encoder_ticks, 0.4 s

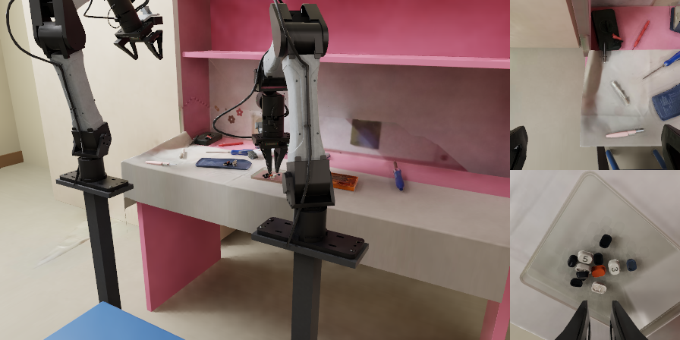R joints 40 109 75 -57 0 -2, 258 -91 34, -1 -2 -100, 67 -74 1, 17. L joints 13 76 99 -84 7 10, 272 353 314, 51 -1 -86, 1 -100 2, 98. Camera -660 -584 373, 81 49 -31, 51 -86 0
2508,3288,2905,1397,2051,2028,17,2197,2910,3178,1095,2130,2165,98

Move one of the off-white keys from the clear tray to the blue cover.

2506,3305,2872,1445,2052,2027,16,2197,2910,3178,1095,2130,2165,98
